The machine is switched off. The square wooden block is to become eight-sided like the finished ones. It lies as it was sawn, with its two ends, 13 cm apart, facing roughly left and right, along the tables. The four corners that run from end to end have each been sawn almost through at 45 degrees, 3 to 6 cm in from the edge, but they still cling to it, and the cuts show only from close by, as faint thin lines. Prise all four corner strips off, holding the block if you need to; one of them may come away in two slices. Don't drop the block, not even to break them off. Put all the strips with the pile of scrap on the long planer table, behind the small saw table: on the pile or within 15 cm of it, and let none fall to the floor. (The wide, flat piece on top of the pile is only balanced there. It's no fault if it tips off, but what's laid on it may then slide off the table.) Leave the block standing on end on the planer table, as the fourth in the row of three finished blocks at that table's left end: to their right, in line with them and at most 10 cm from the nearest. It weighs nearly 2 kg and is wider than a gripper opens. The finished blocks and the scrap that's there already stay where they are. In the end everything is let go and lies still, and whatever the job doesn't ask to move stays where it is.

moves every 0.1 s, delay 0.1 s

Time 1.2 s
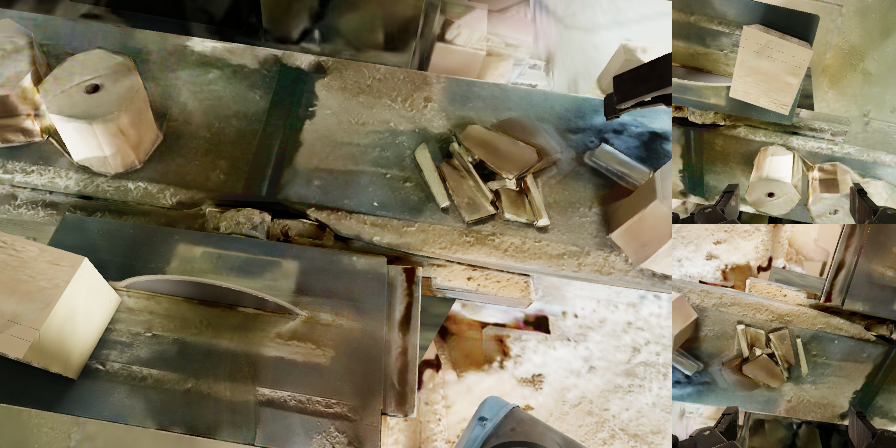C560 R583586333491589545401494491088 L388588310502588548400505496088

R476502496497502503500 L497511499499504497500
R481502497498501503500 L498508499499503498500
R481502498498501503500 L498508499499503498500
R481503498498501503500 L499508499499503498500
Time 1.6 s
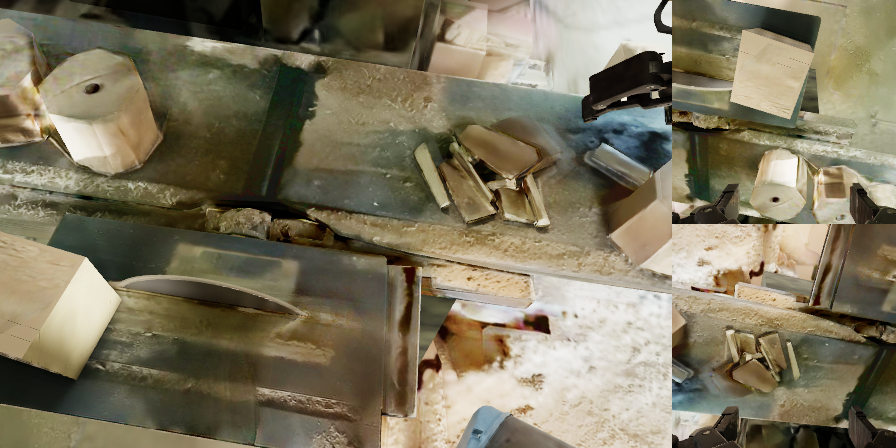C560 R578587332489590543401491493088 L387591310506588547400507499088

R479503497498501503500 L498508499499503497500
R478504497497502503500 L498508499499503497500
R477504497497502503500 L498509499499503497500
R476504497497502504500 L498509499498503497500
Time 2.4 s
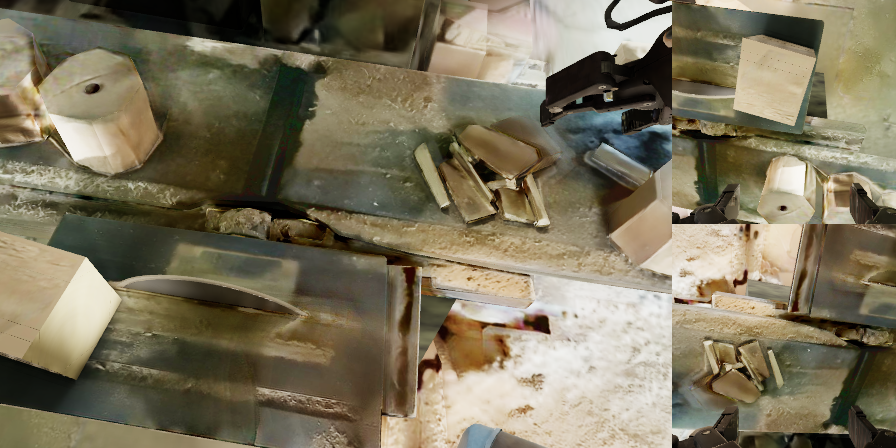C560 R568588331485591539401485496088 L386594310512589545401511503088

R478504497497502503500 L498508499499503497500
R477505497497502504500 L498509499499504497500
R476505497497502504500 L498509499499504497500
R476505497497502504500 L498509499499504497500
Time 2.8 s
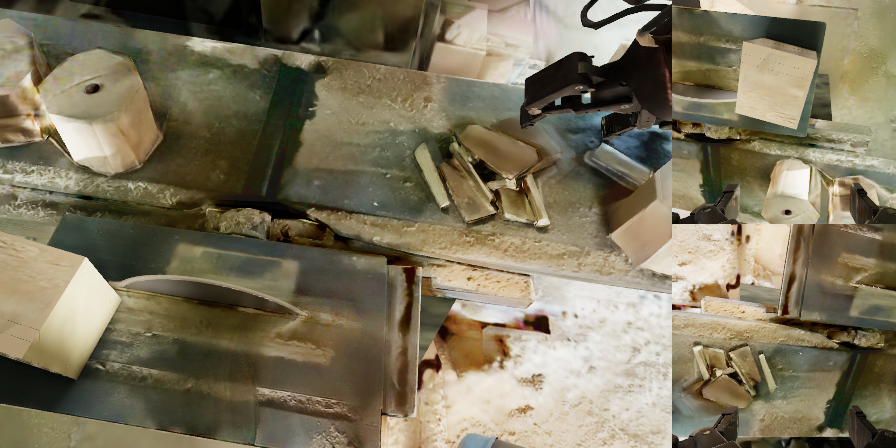C560 R562589330483591538402483497088 L386596309515589544401514506088

R476505497497502504500 L498509499498504497500
R479505497497501504500 L499508499499503497500
R479505497497501504500 L499508499498503497500
R478506497497502504500 L499507499499503497500
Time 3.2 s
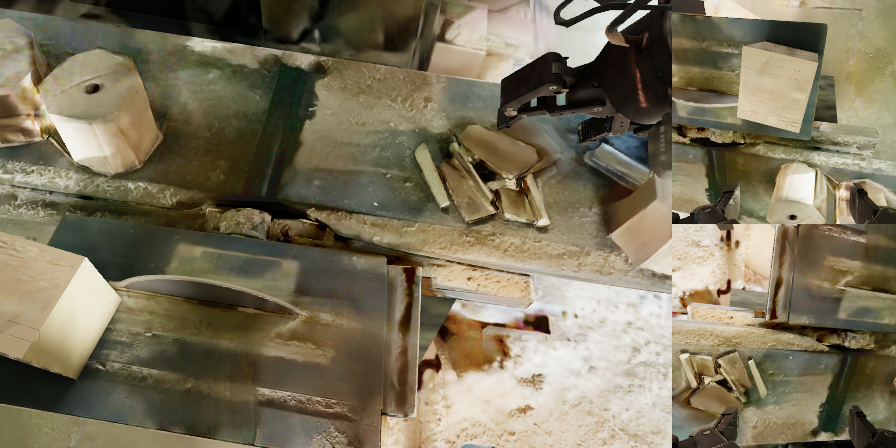C560 R557590329480591536402479499088 L386598309518589542402516509088

R477506497497502504500 L499508498498503497500
R476506497497502504500 L498508498499503497500
R476506497497502504500 L498508498498504497500
R475506496496502504500 L498509499499504497500
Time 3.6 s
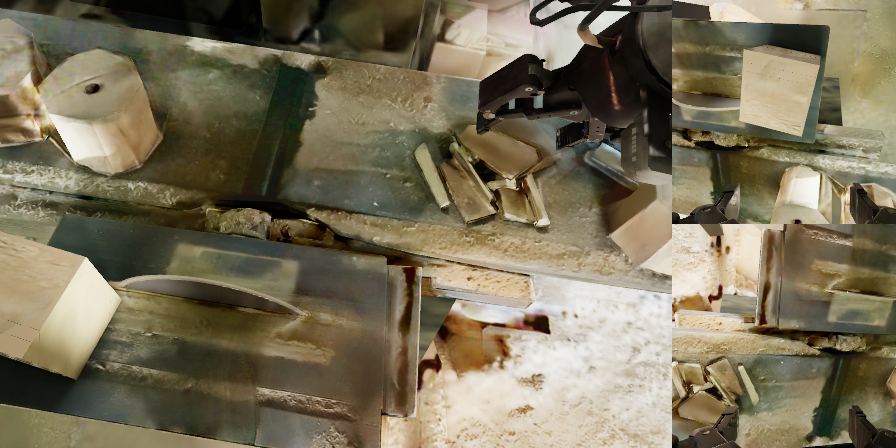C560 R552591328478591534403476501088 L385600309522589541402519511088

R475506496496502504500 L499509499499504497500
R478506497497502504500 L499507499499503498500
R478505497497502504500 L499508499499503498500
R478505497497502504500 L499508499498503498500
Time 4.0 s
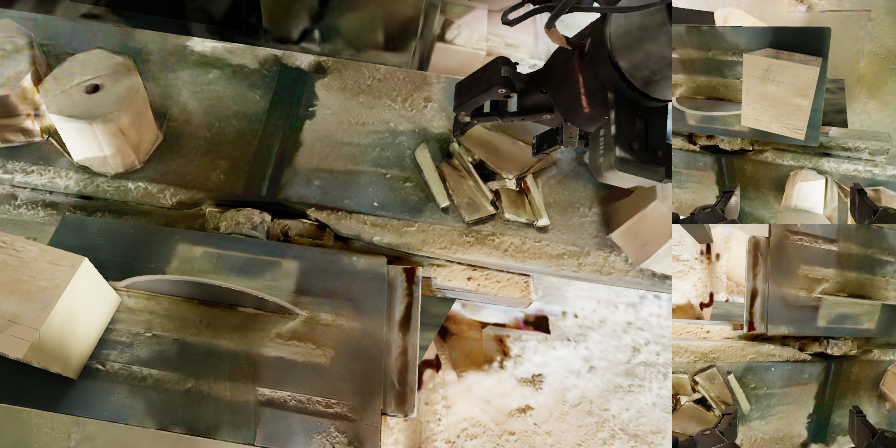C560 R546593327476592532404473504088 L385601308525589539403521514088

R477506497497502504500 L499508499498503497500
R476507497497502505500 L499508499498504497500
R476507497497502505500 L499508499499504497500
R475507497496502505500 L499507499499504497500
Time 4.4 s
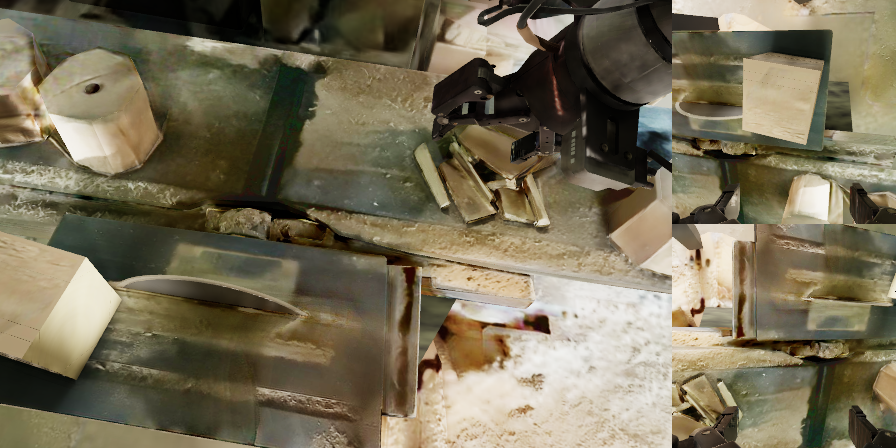C560 R541594326473592530405470506088 L385604308528589537404523516088

R475507496496502505500 L498507499499504497500
R478506497497501504500 L499506499499503497500
R478506497497501504500 L499506499499503497500
R478506497497501504500 L499506499499503497500
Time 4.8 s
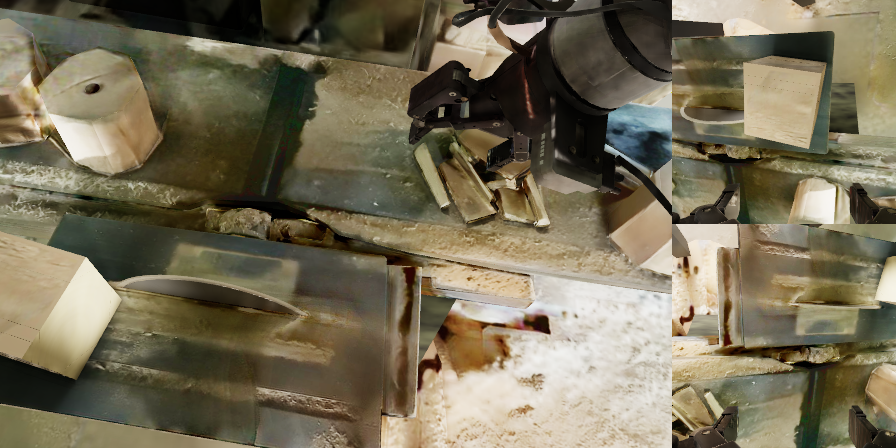C560 R535596326470591528406467508088 L384605308531588535405526519088

R477507497497502504500 L499506499499503497500
R477507496496502504500 L499506499499503497500
R476507496496502505500 L499507499499503497500
R476507496496502505500 L499507500499504497500
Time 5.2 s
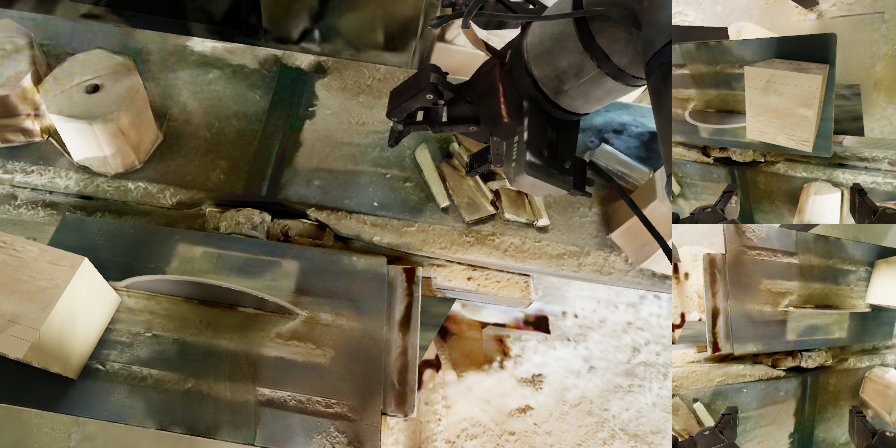C560 R530597325467591526407464510088 L384607307534588534406528521088

R476507496496502505500 L499507500499504497500
R478507497497502504500 L499506500499503497500
R478507497497502504500 L499506500499503497500
R478507497497502504500 L499506499499503497500
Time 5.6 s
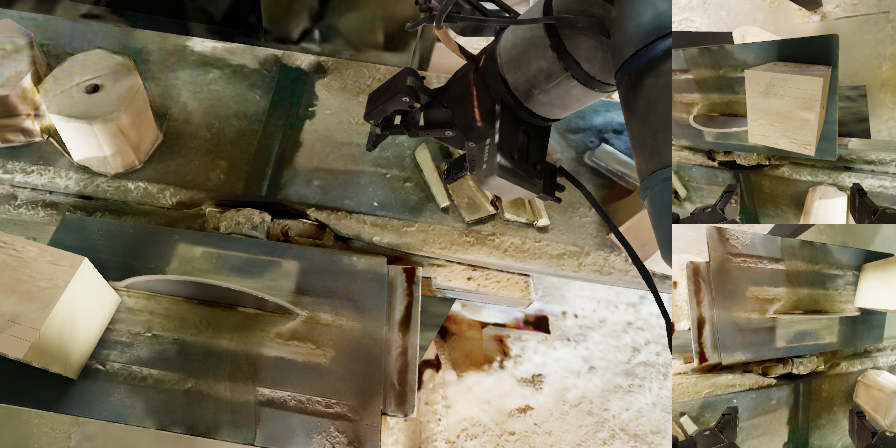C560 R524599324464590523409461513088 L384609307537587532408531523088

R477507497497502504500 L499506499499503497500
R477508497497502504500 L499506499499503497500
R476508497497502505500 L499506499499504497500
R476508496496502505500 L499506500499504497500
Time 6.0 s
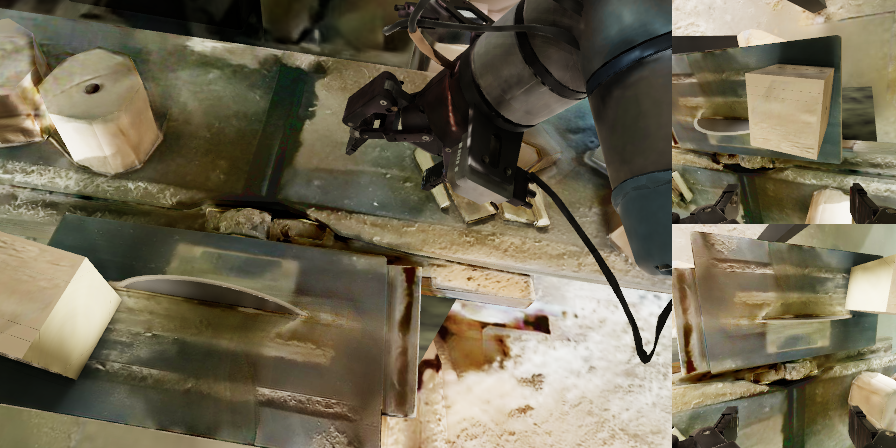C560 R519600323462590522411458515088 L384610307540587530409533525088

R476508496496502505500 L499507500499504497500
R478507497497502504500 L499506500499503498500
R478507497497502504500 L499506500499503498500
R478507497497502504500 L499506499499503498500
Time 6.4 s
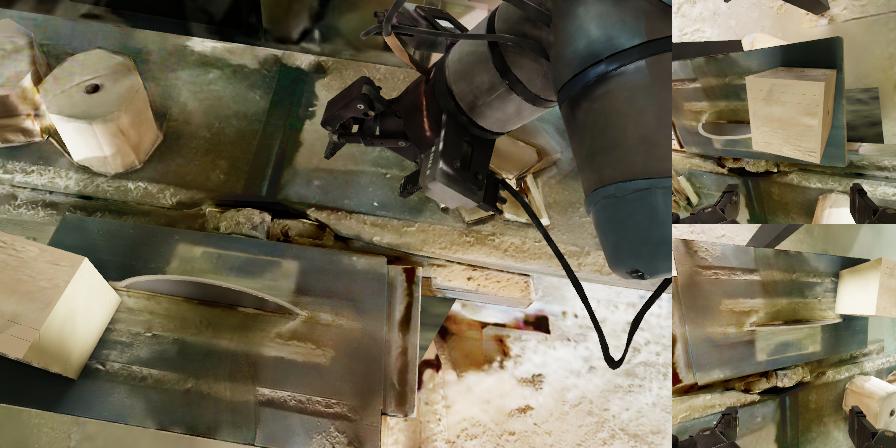C560 R513602322459589520413455518088 L384612307543586528411535528088

R477508497497502504500 L499506499499503497500
R477508496496502505500 L499507499499503497500
R476508496496502505500 L499507500499504497500
R476508496496502505500 L499507500499504497500
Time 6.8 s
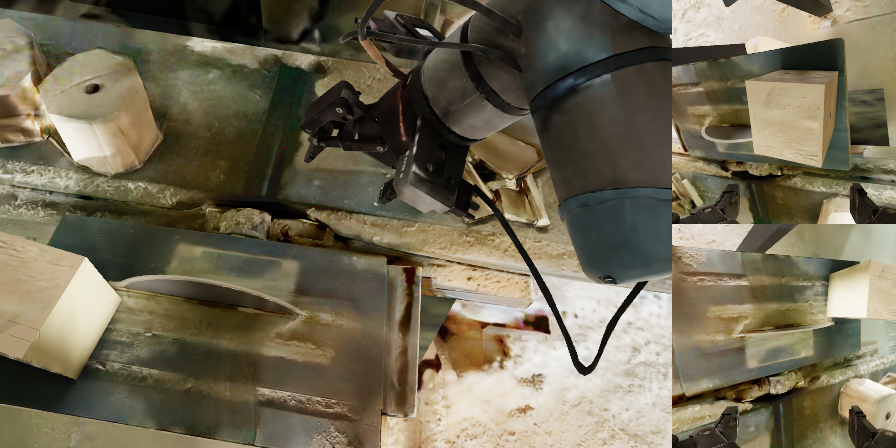C560 R508604322456588518414453521088 L383614306545585526412537530088

R476508496496502505500 L499507500499504497500
R478508497497501504500 L499506500499503497500
R478508497497501504500 L499506499499503497500
R478508497497501504500 L499506499499503497500
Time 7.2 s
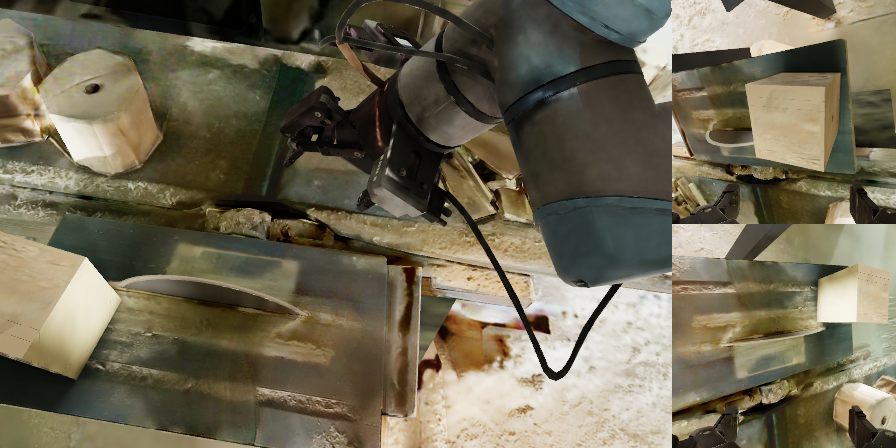C560 R503605321453587516417450524088 L383616306548584524414540532088

R478508497497502504500 L500506499499503497500
R477508497497502504500 L500507500499503497500
R477509496497502504500 L500507500499503497500
R476509496496502504500 L499507500499504497500
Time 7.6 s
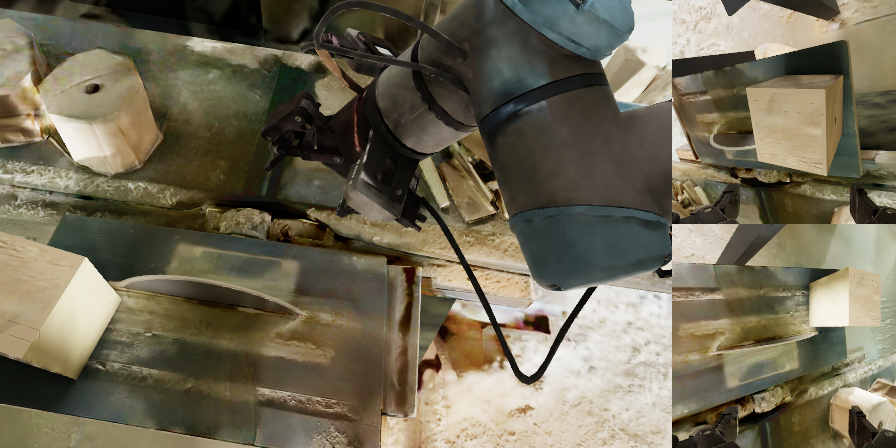C560 R497607320450585515419448526088 L383617306551584521416542534088

R476509496496502504500 L499507499499504497500
R479508497497502504500 L499506499499503497500
R479508497497502504500 L499506499499503497500
R479508497497502504500 L500506500499503497500
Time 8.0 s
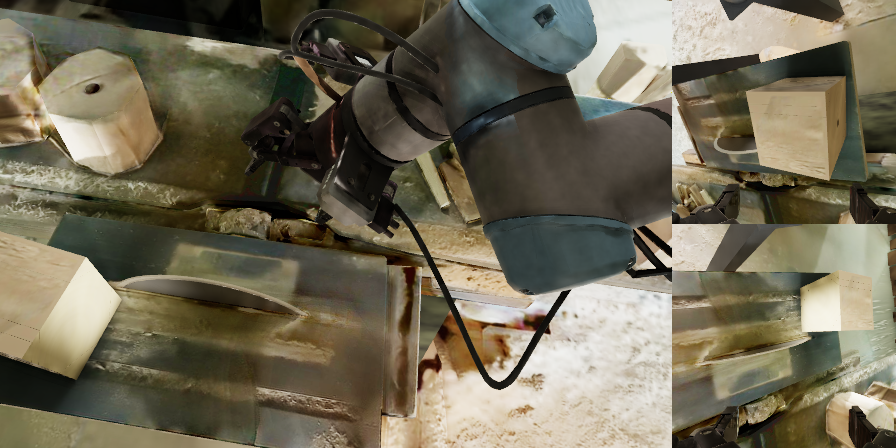C560 R492609319448584513421446529088 L383619306553582519418545536088

R478508497497501504500 L500507500499503497500
R477509496497501504500 L500507500499504497500
R476509496497501504500 L500507500499504497500
R476509496496502505500 L499507500499504497500
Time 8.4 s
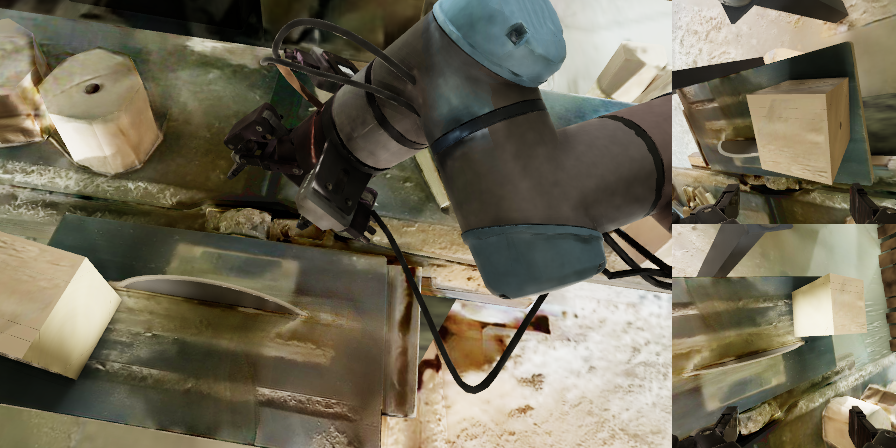C560 R487611318445583512423444531088 L383621306556581517420547537088

R476509496496502505500 L499507499499503497500
R479508497497502504500 L499507499499503498500
R479509497497502504500 L500507499499503498500
R479509497497502504500 L500507500499503498500
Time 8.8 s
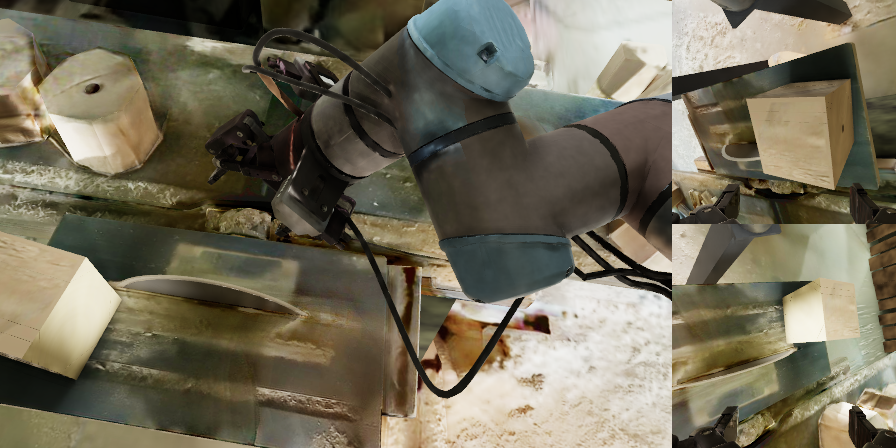C560 R481613318442581511426442534088 L383623305558580514422549539088

R478510497497502504500 L500507500499503497500
R477510497497501504500 L500508500499503497500
R477510496497501504500 L500508500499503497500
R476510496497501504500 L500508500499504497500
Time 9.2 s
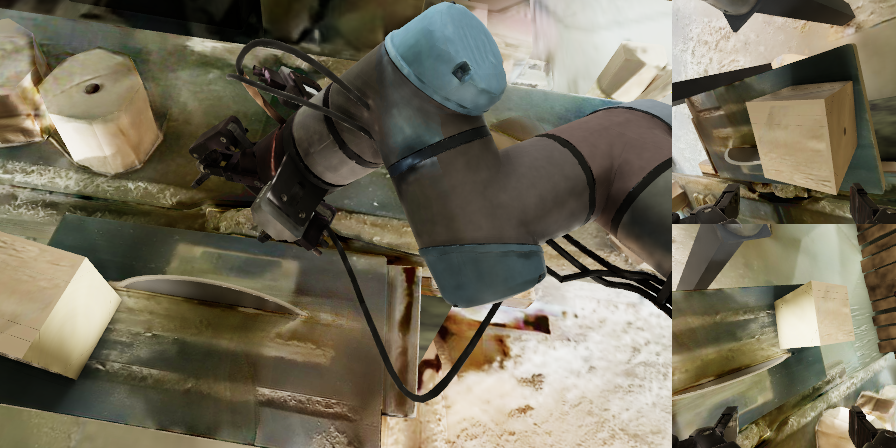C560 R476615317440579510428441536088 L383625305560579512424551541088

R476510496497502504500 L500508499499504497500
R479509497497502503500 L500507500499503497500
R479509497497502503500 L500507499499503497500
R479509497497501503500 L500507500499503497500
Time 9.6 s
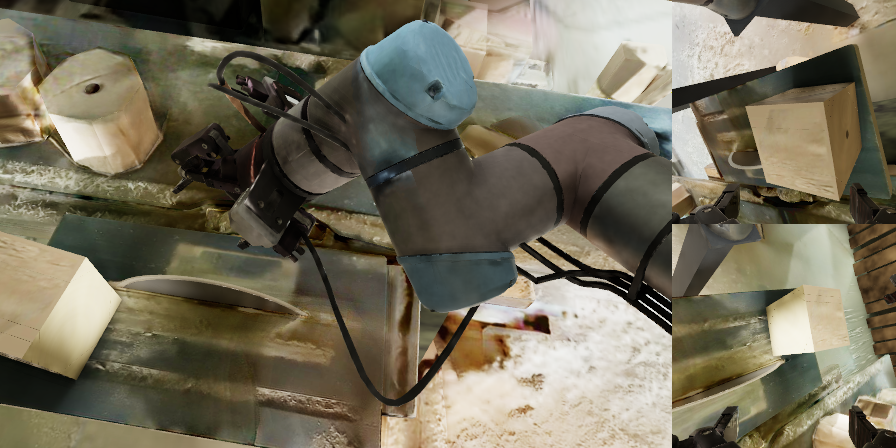C560 R471617316437578509430439539088 L383627305562578509427553543088

R478509497497501503500 L500507500499503497500
R478510496497501504500 L500508500499503497500
R477510497497502504500 L500508500499504497500
R477510497497502504500 L500508499498504497500
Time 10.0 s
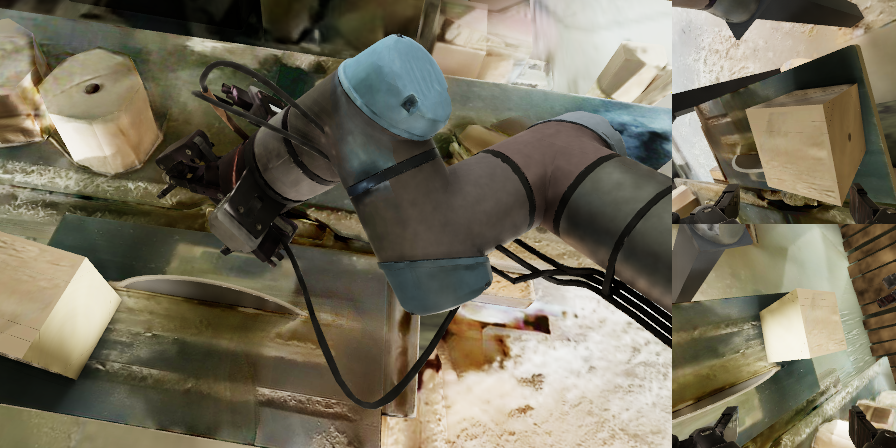C560 R466619315436576508432439541088 L383628305564576507429555544088

R477510496497502504500 L500508499498504497500
R479509497497501503500 L500507499499503497500
R479509497498501503500 L500508500499503497500
R479510497498501503500 L501508500499503498500
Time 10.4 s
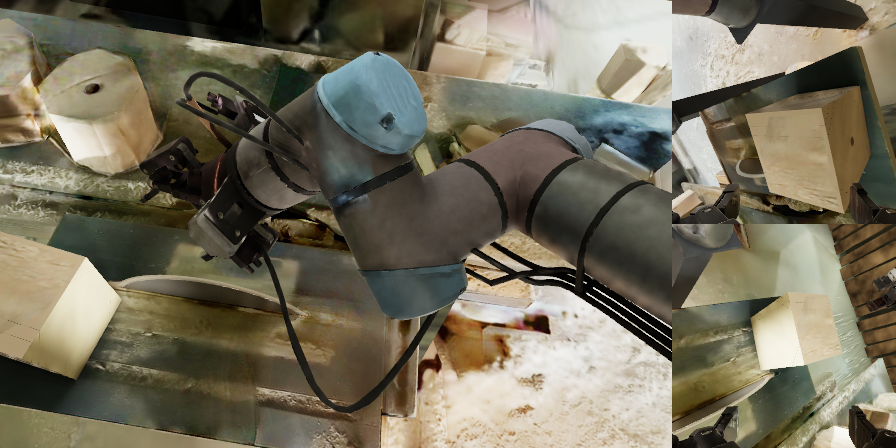C560 R460622315433574507435438543088 L383630304566575504432558545088

R478509497498501503500 L501508500499503498500
R477510497498501503500 L501509500499503498500
R477510497497501503500 L501509500499503497500
R477510497497502504500 L501509500499503497500
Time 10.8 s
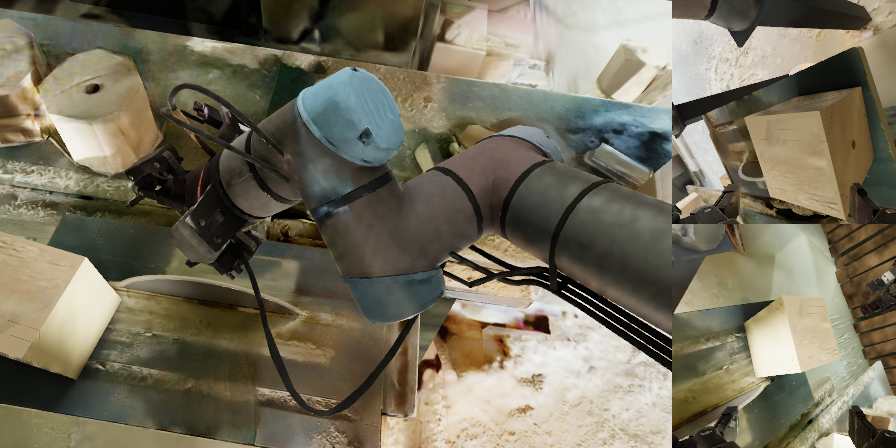C560 R455624314432573506437437545088 L384632304568574501434559546088

R477510497497502504500 L502509500499503497500
R479509497498501503500 L501508500499503497500
R479509498498501503500 L501508500499503498500
R479509498 L501508500499502498500
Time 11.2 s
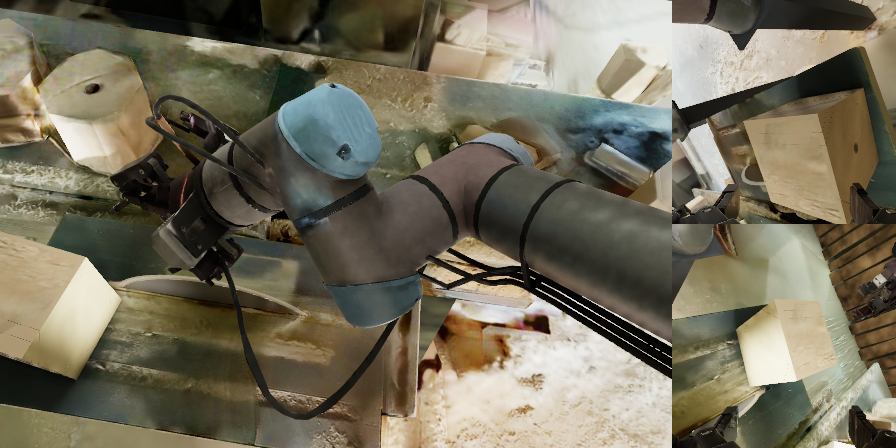C560 R450627313430571505439436547088 L384635304569572499437561547088

R479510498 L502508500499502498500
R478510497 L502508500500502498500
R478511497499501501500 L502509499500502498500
R478511498 L502509499499503498500
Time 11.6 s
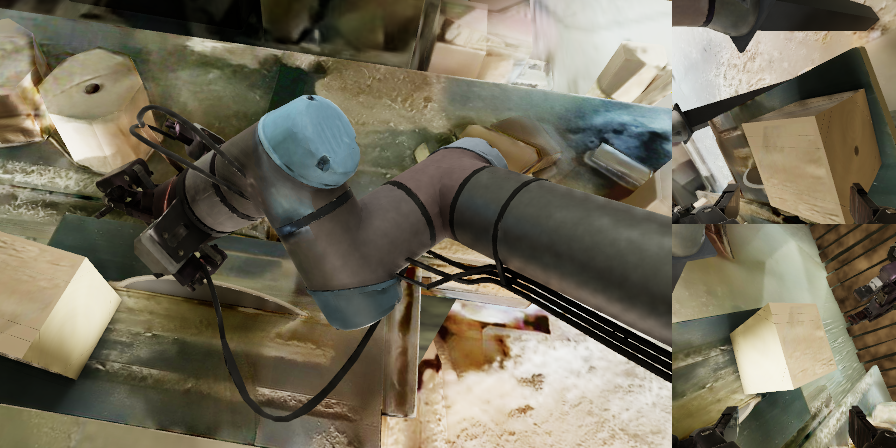C560 R445629312429570505440436548088 L384636304570571497439563548088

R478511498 L502510499499503498500
R480510498 L502509499499502498500
R480510498 L502509499
R480511498 L502508499
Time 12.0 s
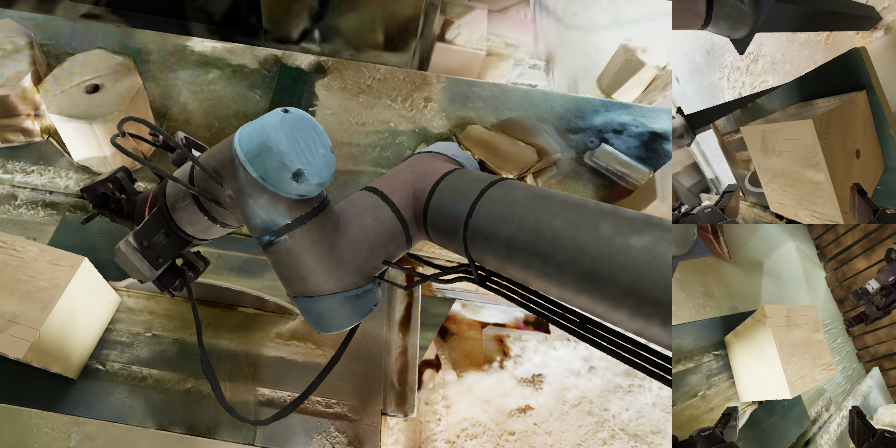C560 R440631312429570505441436549088 L385639304571570495441564549088

R479511498 L503509500
R479512498 L503509500
R478512498 L503509500
R478512498 L503509500
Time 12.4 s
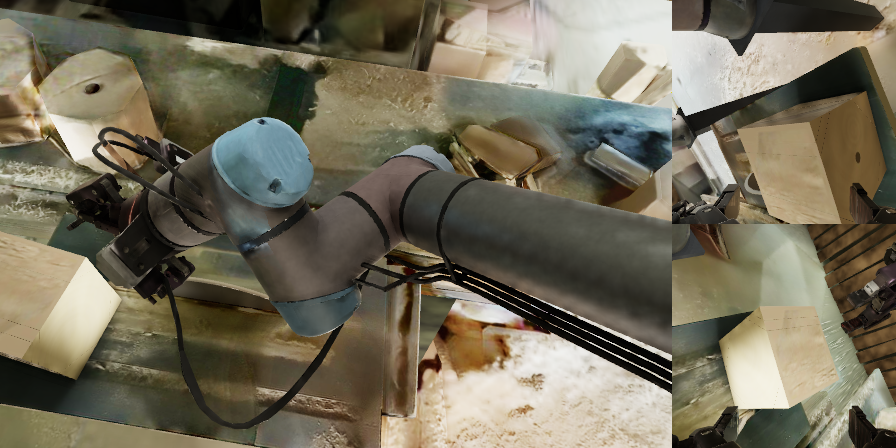C560 R435634311428570505441436549088 L385641303572569495441564549088

R480511498 L503508500
R480511499 L503509500
R480512499 L503509500
R480513499 L504509500
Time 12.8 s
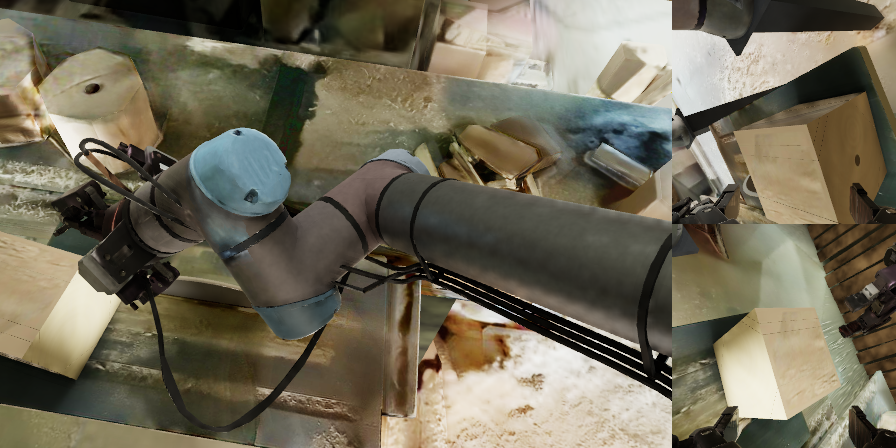C560 R431637311428570505441436549088 L386642303572569495441564549088

R479513498 L504509499
R479514498 L504509499
R481512498 L504509499
R481513499 L504509500
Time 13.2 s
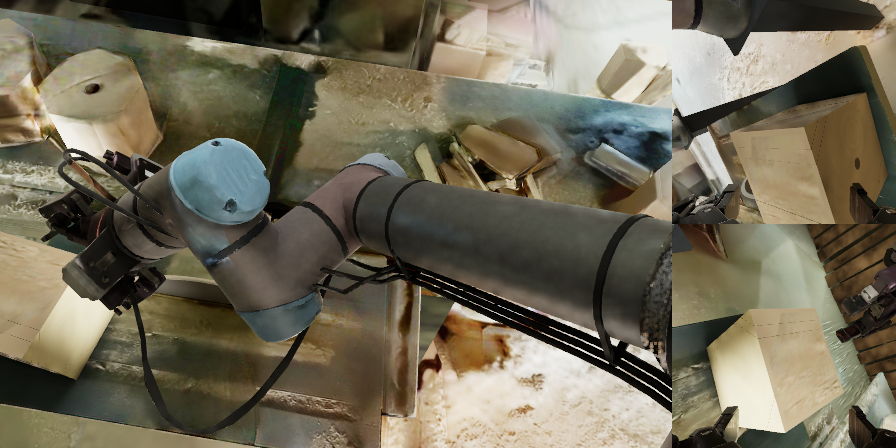C560 R426640310428570505441436549088 L386644303572569495441564549088

R482513499 L504509500
R482513499 L504509500
R483512499 L504508500
R484512499 L504508500
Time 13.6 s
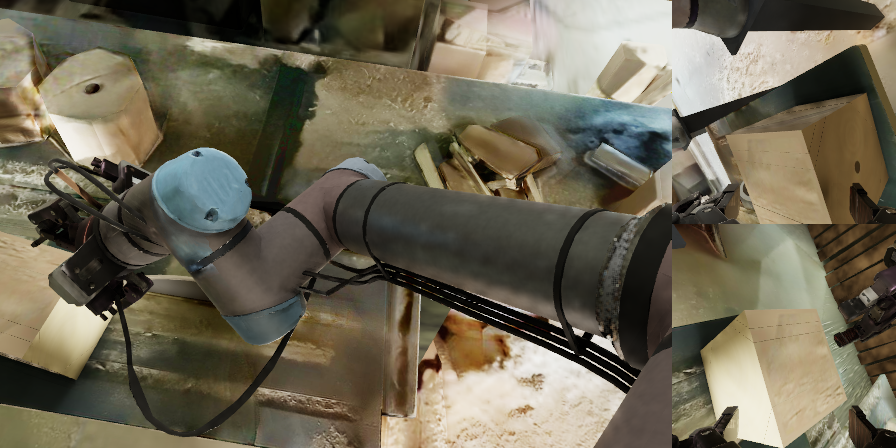C560 R422643310428570505441436549088 L387646303572569495441564549088

R486510500 L503507500
R488509500 L503506500
R489509500 L503506500
R490509500 L503505500
